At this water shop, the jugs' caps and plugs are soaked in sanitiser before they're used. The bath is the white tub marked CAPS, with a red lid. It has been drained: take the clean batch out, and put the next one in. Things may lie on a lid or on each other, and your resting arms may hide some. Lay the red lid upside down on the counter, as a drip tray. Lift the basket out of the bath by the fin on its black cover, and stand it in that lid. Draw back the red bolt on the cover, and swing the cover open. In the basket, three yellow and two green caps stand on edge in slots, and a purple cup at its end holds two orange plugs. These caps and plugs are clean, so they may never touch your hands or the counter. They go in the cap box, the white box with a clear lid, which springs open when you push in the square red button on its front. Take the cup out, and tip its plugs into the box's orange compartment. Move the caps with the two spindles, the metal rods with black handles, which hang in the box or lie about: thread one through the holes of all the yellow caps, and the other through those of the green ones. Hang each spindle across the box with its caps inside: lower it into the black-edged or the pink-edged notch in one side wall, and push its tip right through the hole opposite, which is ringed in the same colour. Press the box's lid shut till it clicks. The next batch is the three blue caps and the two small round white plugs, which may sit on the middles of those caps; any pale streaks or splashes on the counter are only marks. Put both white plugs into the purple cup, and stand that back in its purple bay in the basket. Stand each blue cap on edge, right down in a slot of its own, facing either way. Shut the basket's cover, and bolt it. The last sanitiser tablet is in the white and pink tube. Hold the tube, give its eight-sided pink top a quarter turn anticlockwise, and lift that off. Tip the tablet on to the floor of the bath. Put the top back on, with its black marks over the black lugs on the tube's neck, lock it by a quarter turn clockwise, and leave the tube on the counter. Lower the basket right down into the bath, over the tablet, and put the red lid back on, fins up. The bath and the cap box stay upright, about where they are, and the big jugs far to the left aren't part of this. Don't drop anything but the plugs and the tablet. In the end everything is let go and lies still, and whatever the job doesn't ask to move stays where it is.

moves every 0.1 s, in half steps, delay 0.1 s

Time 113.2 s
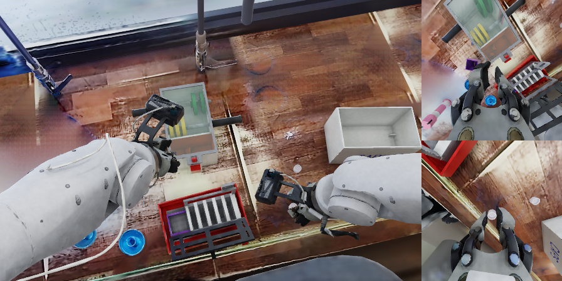C568 R542709294475596509537501593019e607590267 L474691315522587544589500455035e435579237

R467460517504496503490 L471510481497506504540
R469460515504498503490 L473510481495506503537
R461452516502496502490 L469510479495508503523
R452440523503496505490 L462514474495508503508
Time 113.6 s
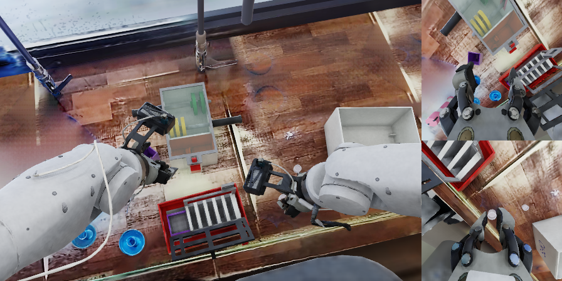C568 R535700297473596509535501594019e605587266 L468693311522589540586501449077e433579236

R467460517 L473510481498506502500
R467462515504496503490 L471510481495506503500
R459456516 L466512474495510503500
R450450522504496503490 L460514471495510505500
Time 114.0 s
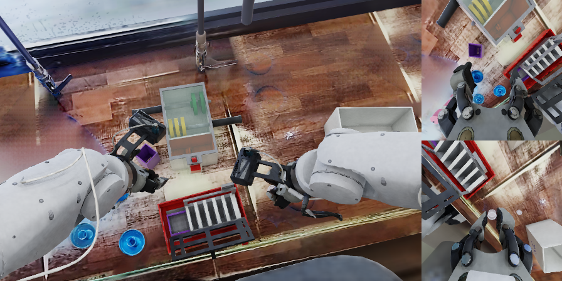C568 R528692300471595510534501594019e602584265 L463695307523590536583502444077e430579234

R446454524503494505490 L456516469495510505500
R442458523503494505490 L453516466493512505500
R454472519 L460514473495508503500
R453482517502496502490 L458514473495508503500
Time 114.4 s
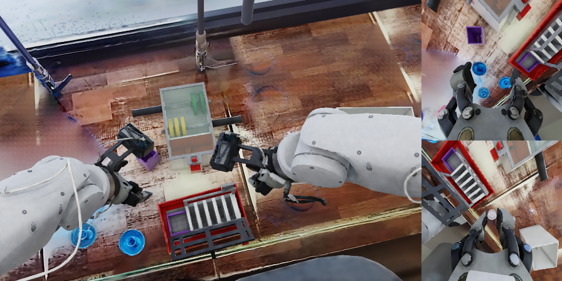C568 R517684304467594511531500595019e596583267 L455698301523592531578502437077e427579231

R442486521499496504490 L451518464493514505500
R431492524501494504490 L440522458493514507500
R431500526501494504490 L442522458493514507500
R432502522501494504490 L442520456491514505500
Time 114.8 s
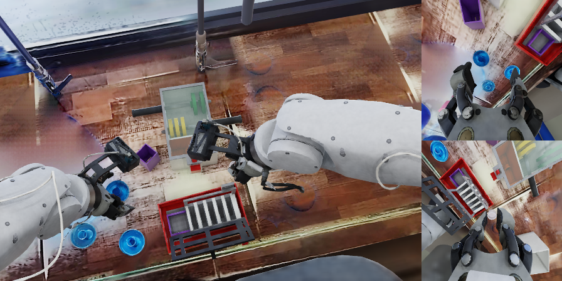C568 R507683308465593510528500596019e589585270 L446702294522594525571502429077e424579230

R431502524501494504490 L442520458493514505500
R431504524501494506490 L439520462493514507500
R431506524501496506490 L441520460493514507500
R432510522501496506490 L441522462493514505500e474512488
